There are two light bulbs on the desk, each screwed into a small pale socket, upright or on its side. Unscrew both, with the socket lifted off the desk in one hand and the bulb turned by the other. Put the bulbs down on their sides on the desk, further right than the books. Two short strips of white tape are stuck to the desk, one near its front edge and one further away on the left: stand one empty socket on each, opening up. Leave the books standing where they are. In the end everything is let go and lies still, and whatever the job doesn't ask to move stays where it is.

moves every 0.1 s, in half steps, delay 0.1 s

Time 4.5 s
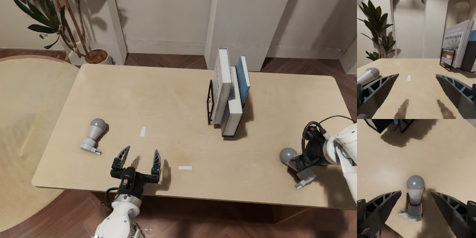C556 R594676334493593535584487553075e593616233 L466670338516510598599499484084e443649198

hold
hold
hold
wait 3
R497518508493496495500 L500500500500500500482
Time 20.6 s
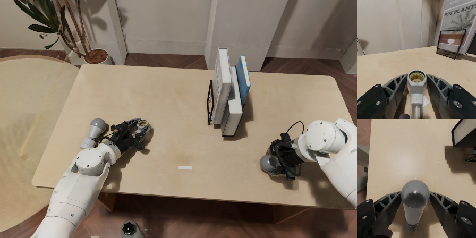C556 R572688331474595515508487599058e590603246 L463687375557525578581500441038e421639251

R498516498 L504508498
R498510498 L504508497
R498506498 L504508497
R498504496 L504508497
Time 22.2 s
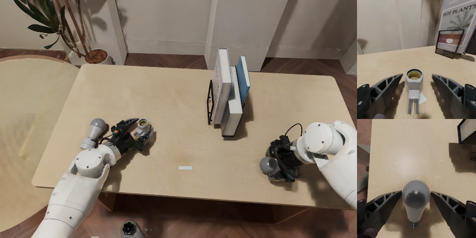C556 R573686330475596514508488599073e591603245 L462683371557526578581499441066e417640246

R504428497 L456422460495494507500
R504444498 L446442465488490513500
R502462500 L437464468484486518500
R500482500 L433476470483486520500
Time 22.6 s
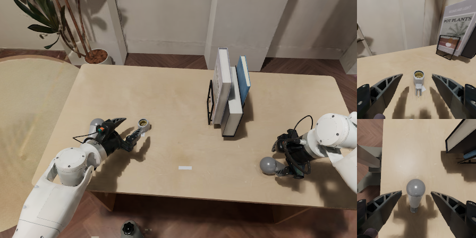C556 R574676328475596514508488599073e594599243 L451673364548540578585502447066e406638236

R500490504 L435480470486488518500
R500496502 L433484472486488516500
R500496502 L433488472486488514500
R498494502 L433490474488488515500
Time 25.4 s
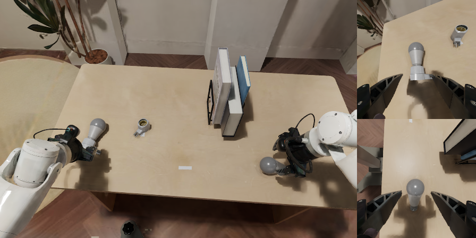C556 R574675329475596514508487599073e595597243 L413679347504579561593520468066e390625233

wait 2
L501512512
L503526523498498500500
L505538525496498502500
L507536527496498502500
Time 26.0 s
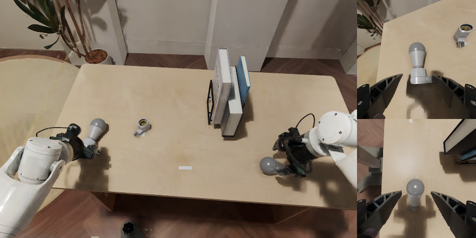C556 R574675329475596514508487599073e595597243 L412682351503579561593521469066e391625236

L505532523e508494533
L506526519e503490529
L499520512
L501516510
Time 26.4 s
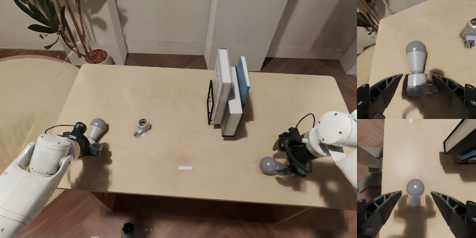C556 R574675329475596514508487599073e595597243 L413688355502580560593521469066e393625241

L503510506498500500460
L502506502498500500460
L502502500500500500460
L502504500500502500460e496492503
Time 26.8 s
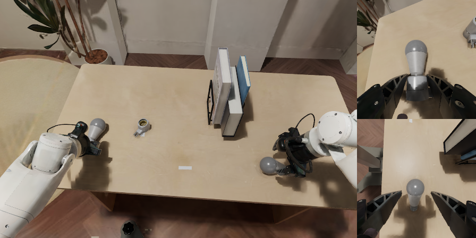C556 R574675329475596514508487599073e595597243 L413689356502580560593520469041e393625242

R490494501502502502500 L504490498500502500460e492488503
R480490502502502504500 L504478497498500502460
R464480502498508518500 L527460495502508502490
R453474502496516530500 L545448493504516500490
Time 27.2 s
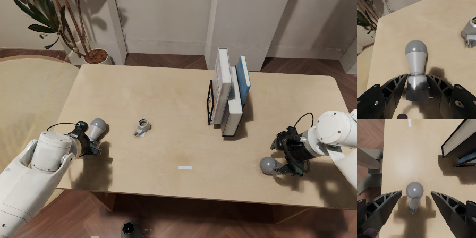C556 R569672330469594515512488599073e595597243 L415685355503581559592521467041e391622242

R459478503497516528500 L552458490504528500490e469458502
R470484500495512524500 L552470490506536503490e465448506
R474484501495510522500 L552478488507540507490
R472484501495510522500 L558480487507540505490
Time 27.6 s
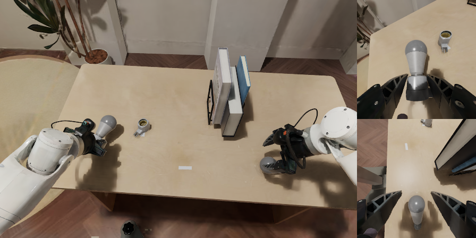C556 R561668330453587517523493597073e595599242 L426678353516578560581524447041e387616242

R470484500493510521500 L564482486510538503490
R470486500493510521500 L566482486512536503490
R470484500493510521500 L570486484509536505490
R474486499493510521500 L570486486510534503490
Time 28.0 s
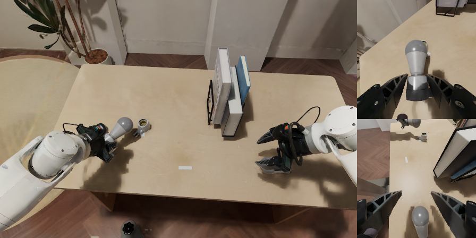C556 R554664331441579517530502595073e594600242 L440674350529575559564531429041e385612243

R474486501494508519500 L572486489512532501490
R474488499494506519500 L572490489514532504490
R474488501494506519500 L574492487514532502490
R478492499492508519500 L574492487512530501490
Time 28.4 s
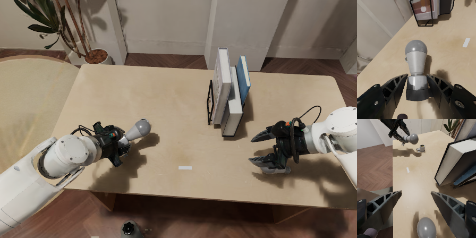C556 R549660331431571518534510593073e593602243 L454672348542570558545540420041e386612245

R478490499492506519500e496500503 L572492489514528502490
R478490499492506517500e495500505 L576488489516530500490
R482492502492506515500 L576492487514528502490
R480492502494506517500 L574492489514528502490
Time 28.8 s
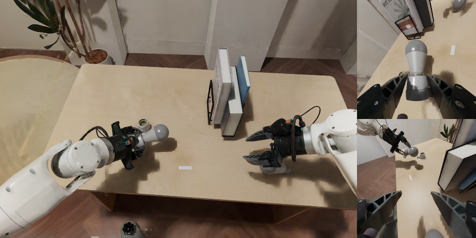C556 R544658332423562518537520591073e592603243 L468670347552565556528549418041e388614248

R480496500492504519500 L576490487516528500490
R480494500492504519500 L572492489518526500490
R480494502492506519500 L574492489518526500490
R482496500490504519500 L572492491518526500490
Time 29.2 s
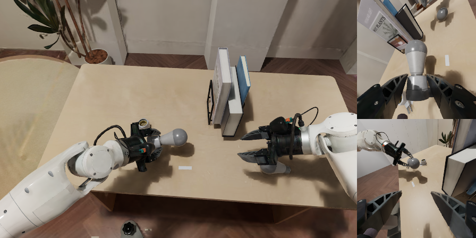C556 R540656332416551518536529588073e590606245 L483668344562558553511560421041e393617251

R480498500490504519500 L572490491520526498490e529524514
R482498502492504517500 L570492490520526498490e529524512
R490502499495502511500 L543496493510516499490
R496502498495502507500 L525498497506508501490
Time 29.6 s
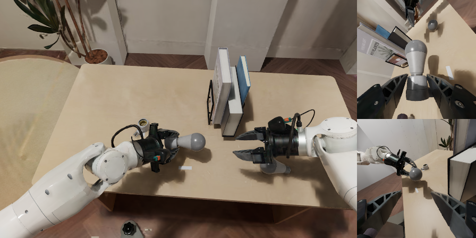C556 R537655333411543517535537586073e587608246 L495667343570552549499569428041e397621253

R496500498495502505500 L523496497506508499490
R494502499497500506500 L527496493506508499490
R492502499497500506500e495494507 L525496495506508499490
R494502499497500506500e497494506 L527494495506508499490
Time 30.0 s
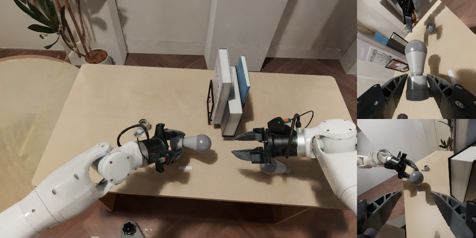C556 R535655333409538517533542585073e586609247 L500666342573549548495573432041e399622255

R498506498 L525494497506506499490
L517496496
R496500500498500502500 L515498496
L517498496502502500490
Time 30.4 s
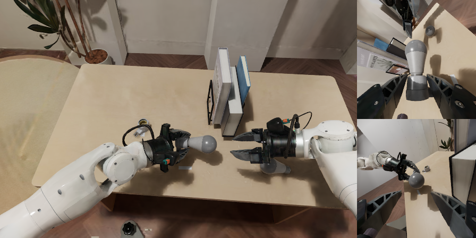C556 R535655333409538516533542584073e585608248 L504665342574548547494575434041e400623256

R496500500 L519496496
R496502500 L517496496
R496502500 L517494496
R498502500498500502500 L519494494500504498490
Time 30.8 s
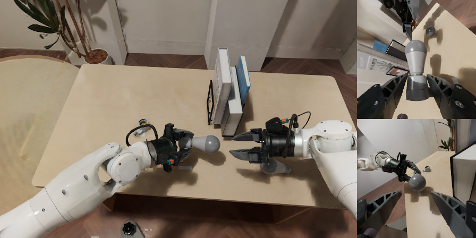C556 R534655333409538516532543584073e585608248 L506664342574548547493575435041e402623256

L515496496
L506500497
hold
hold
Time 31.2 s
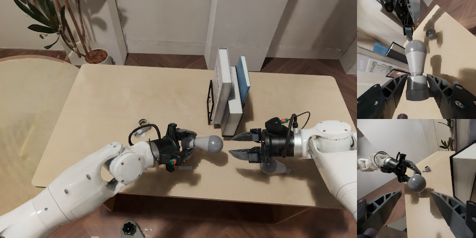C556 R534656333409537516532544584073e584608248 L508664341575547547493576435041e403623257

hold
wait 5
R483506504
R467514510
R460516511500498498500
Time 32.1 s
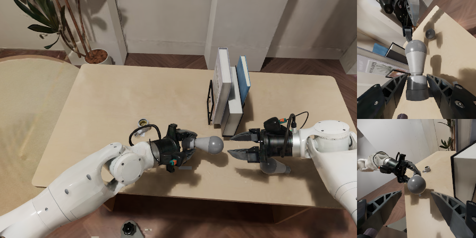C556 R530656334408537516532544584073e583609249 L508664341575547546493576435041e403623257

R465516510
R471514511498498496500
R473512509
R477510507
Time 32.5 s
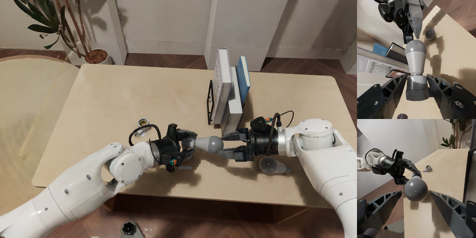C556 R524659336409538514532544584073e579610252 L508664341575547546493576435041e403623257

R481510506
R488510503500500498460
R492508501500500498460
R496504500500500500460
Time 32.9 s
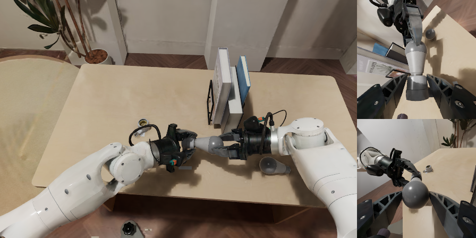C556 R521660336409539514532544584057e577610253 L508664341575547546493576435041e402623257

R498504500500500500460
R498504500500500500460 L500500500500500500514
R498504500500500500460 L500500500500500500512
L500498500500500500510
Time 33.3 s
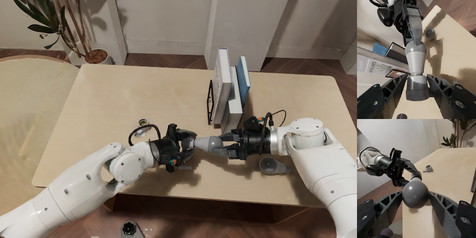C556 R521661336409539514532544584057e578611252 L508664341575547546493576435051e402623257

hold
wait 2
R498494496499510490490 L498504504501488510500
R493490491498522480490 L497506506502476520500
R489480478498522480490 L508502499502474520500
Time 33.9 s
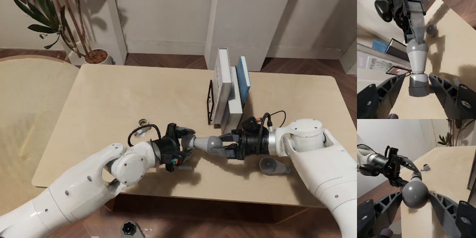C556 R521661337414547522544542580057e583611248 L507665343566552554493575434051e404624258

R483480476498520482490 L508502499500474520500
R487482478498522482490 L506502499499476522500
R488482480500520482490 L506500499502478520500
R490486485499510490490 L508498499501486512500
